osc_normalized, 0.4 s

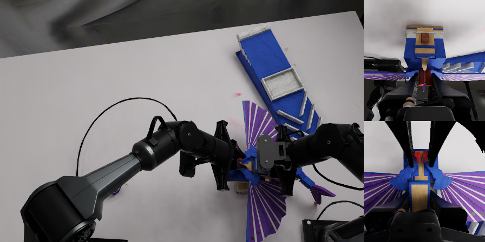R 178 -151 129, 6 43 -90, 99 -15 -1, 31. L 190 -89 150, -9 -62 -78, 99 -13 -1, 21. Camera -4 -1 843, 42 6 -91, -8 -99 -10

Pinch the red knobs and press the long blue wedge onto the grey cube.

[0.017, -0.003, -0.023, 0.000, 0.000, 0.000, 1.00, 0.000, 0.000, 0.000, 0.000, 0.000, 0.000, 0.60]
